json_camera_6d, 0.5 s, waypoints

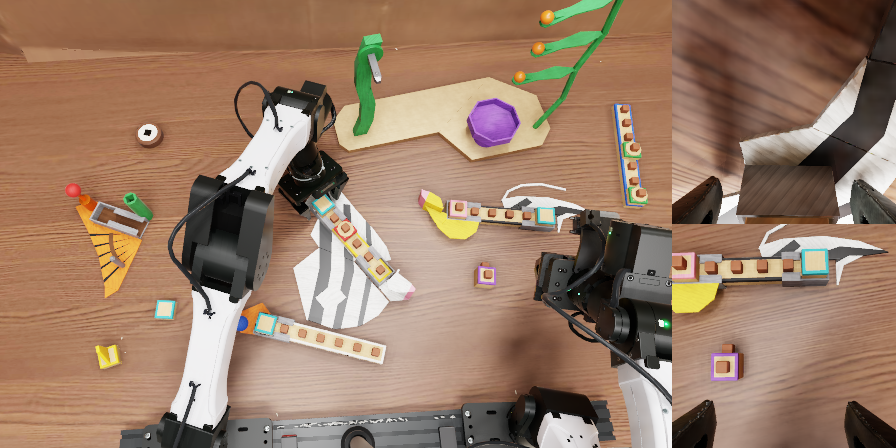R 331 67 731, 6 -17 98, 99 11 -4, 63. L -29 -37 940, 20 55 81, 78 -59 22, 63. Camera 888, 0 -34 -94
{"right": {"position": [0.331, 0.067, 0.731], "rotation": [0.101, -0.980, -0.172, 0.993, 0.109, -0.037], "gripper": 0.063}, "left": {"position": [-0.029, -0.037, 0.940], "rotation": [-0.595, -0.589, 0.547, 0.780, -0.588, 0.215], "gripper": 0.063}}

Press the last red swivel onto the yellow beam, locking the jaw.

{"right": {"position": [0.332, 0.068, 0.732], "rotation": [0.099, -0.981, -0.164, 0.993, 0.107, -0.043], "gripper": 0.064}, "left": {"position": [-0.060, -0.081, 0.863], "rotation": [-0.595, -0.654, 0.468, 0.788, -0.588, 0.181], "gripper": 0.056}}
